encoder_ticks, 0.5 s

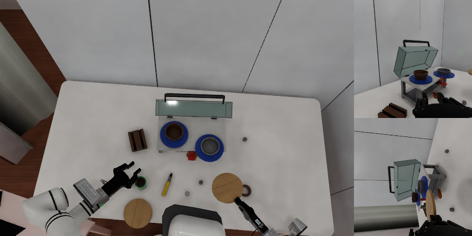R joints 5 79 -24 74 -110 -88 64, 201 -190 152, 79 59 -19, -14 -13 -98, 6. L joints -38 -91 53 -64 76 100 4, 318 179 151, 69 -70 -18, -71 -71 0, 29. Camera 35 32 1284, 39 -1 -92, 0 -100 1
2106,2952,1771,2894,799,1051,2780,6,1615,1011,2650,1322,2916,3180,2093,29

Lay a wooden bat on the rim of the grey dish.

2273,3040,1876,2841,905,1108,2866,0,1615,1011,2650,1322,2916,3180,2093,30
